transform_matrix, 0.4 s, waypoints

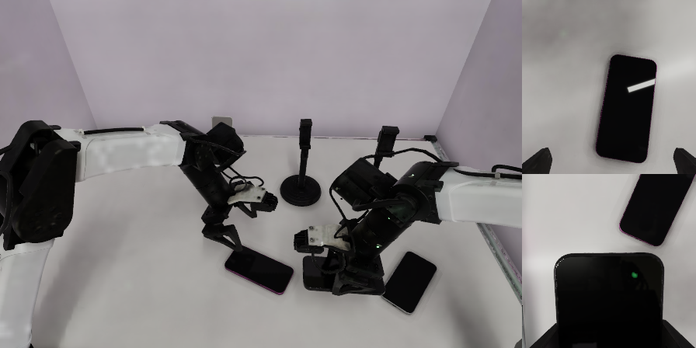R 189 -132 116, 0 36 -93, 100 -4 -1, 72. L 301 44 99, -17 -51 -85, -96 29 2, 93. Camera -170 4 676, 75 1 -67, 2 -100 1
right matrix: 0.042 0.999 0.000 0.189 0.931 -0.039 0.363 -0.132 0.362 -0.015 -0.932 0.116; gripper: 0.072
left matrix: -0.231 -0.958 -0.171 0.301 -0.814 0.287 -0.506 0.044 0.533 0.022 -0.846 0.099; gripper: 0.093

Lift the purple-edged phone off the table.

right matrix: 0.009 1.000 -0.010 0.182 0.947 -0.005 0.321 -0.139 0.321 -0.012 -0.947 0.121; gripper: 0.050
left matrix: -0.423 -0.892 -0.161 0.288 -0.844 0.452 -0.287 0.058 0.329 0.014 -0.944 0.067; gripper: 0.094
